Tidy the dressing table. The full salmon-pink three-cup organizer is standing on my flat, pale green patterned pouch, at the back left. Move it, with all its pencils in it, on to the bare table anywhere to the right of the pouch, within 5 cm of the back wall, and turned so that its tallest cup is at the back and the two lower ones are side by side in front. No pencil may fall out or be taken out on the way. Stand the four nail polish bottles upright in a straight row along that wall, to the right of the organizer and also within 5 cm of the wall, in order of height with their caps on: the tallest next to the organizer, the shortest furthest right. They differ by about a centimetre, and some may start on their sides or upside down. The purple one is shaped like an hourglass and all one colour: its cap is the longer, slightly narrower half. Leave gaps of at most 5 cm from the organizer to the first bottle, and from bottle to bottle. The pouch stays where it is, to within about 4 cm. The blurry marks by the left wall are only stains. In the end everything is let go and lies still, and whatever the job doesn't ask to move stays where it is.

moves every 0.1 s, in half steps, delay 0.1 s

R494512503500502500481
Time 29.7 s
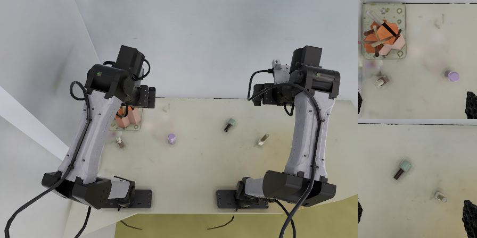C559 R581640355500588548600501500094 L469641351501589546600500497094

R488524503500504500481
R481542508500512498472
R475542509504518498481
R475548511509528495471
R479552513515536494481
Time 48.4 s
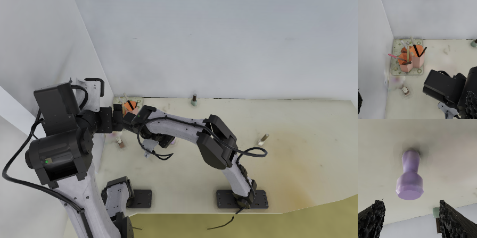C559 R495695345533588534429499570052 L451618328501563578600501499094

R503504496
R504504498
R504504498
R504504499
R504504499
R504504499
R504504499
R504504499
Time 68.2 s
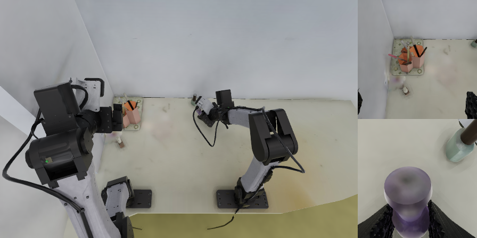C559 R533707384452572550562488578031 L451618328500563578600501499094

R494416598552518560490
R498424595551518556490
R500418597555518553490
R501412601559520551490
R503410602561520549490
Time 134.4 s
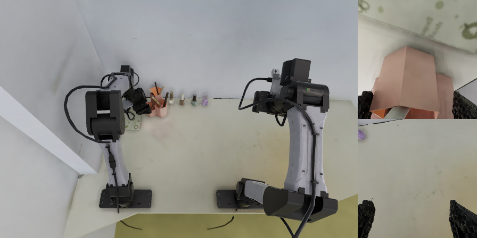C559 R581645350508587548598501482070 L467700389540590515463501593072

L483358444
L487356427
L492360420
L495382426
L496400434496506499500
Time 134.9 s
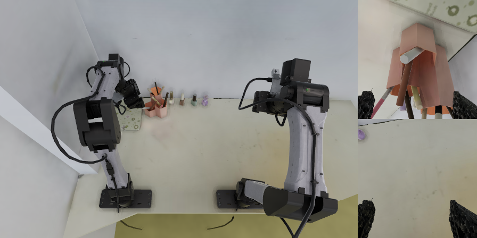C559 R581645350508587548598501482070 L463678382539590518463498593072

L502432449496506499500
L505456459498504496500
L508468467
L507468475
L507470477
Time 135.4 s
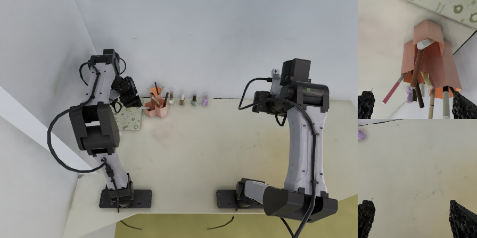C559 R581645350508587548598501482070 L462675379539591515464500593072

L507470477
L508472481
L506482487
L505496493
L502504500
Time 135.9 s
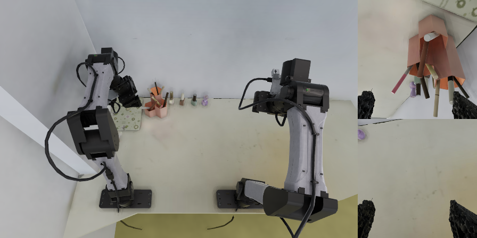C559 R581645350508587548598501482070 L463670376540590516465499594072

L500504502
L500506502
L500506502
L500504502
L498506502
L500504502
L500504502
L500504502
L500504502
L500504502
L498504502
L498504502
L500504502
L500504502
L500504502
L500504502
L498504502
L498504502
L498504502
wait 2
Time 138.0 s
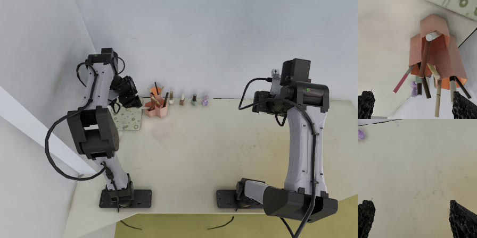C559 R581645350508587548598501482070 L463671376541590516465499594072

hold
hold
hold
hold
hold
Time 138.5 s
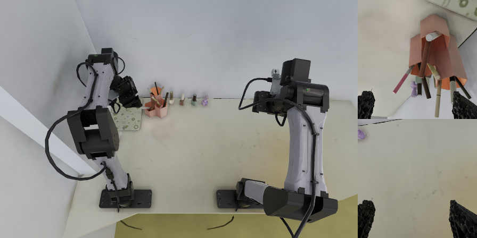C559 R581645350508587548598501482070 L463671376541590516465499594072

done
